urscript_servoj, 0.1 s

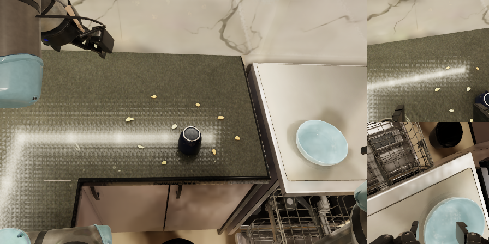R joints 41 -78 104 -113 -71 -36, 546 -468 154, 16 29 -94, 4 95 30, 53. L joints -76 -54 -112 -77 83 -167, 381 292 425, 47 8 -88, 17 -99 0, 88. Camera -3 0 849, 56 9 -82, 29 -95 9
servoj([0.7166, -1.3568, 1.8126, -1.9661, -1.2380, -0.6238]) # right
rq_move(102) # right
servoj([-1.3234, -0.9447, -1.9469, -1.3419, 1.4487, -2.9220]) # left
rq_move(0) # left

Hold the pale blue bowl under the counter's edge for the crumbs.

servoj([0.7824, -1.0992, 1.6190, -1.9337, -1.2459, -0.5062]) # right
rq_move(113) # right
